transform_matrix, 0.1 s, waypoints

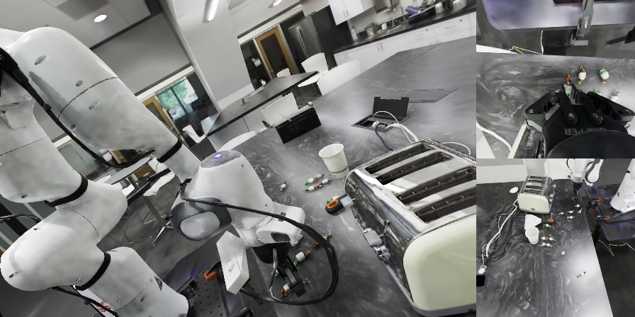R 333 -146 60, -1 0 -100, 7 100 0, 21. Camera 309 -533 512, 13 94 -31, 84 -27 -47
matrix: -0.998 0.069 -0.010 0.333 0.069 0.998 -0.001 -0.146 0.010 -0.002 -1.000 0.060; gripper: 0.021

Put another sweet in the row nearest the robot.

matrix: -1.000 0.023 0.001 0.319 0.023 1.000 -0.001 -0.157 -0.001 -0.001 -1.000 0.047; gripper: 0.000
